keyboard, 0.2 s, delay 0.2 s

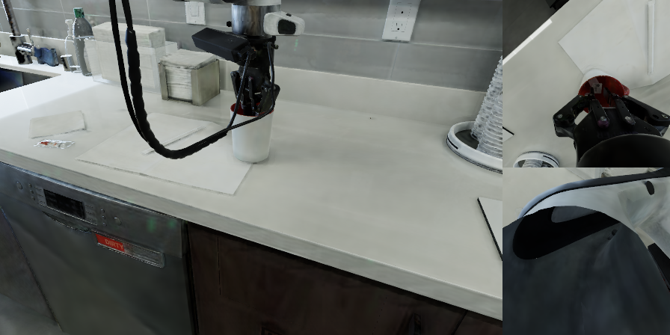R 8 265 630, 0 100 0, -56 0 83, 29. Camera 352, 1 52 85, 100 -2 0

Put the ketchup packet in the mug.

> r24 s1 z8
